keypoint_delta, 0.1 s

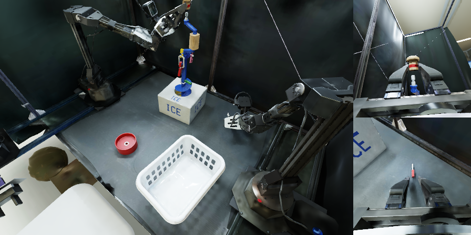R 278 626 571, -5 62 78, 100 0 6, 23. L 34 157 667, 56 -76 -32, -45 4 -89, 23. Camera 654, 0 73 68, 100 0 0

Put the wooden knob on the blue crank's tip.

R500503503492498499501499501 L500500500511498521489500479
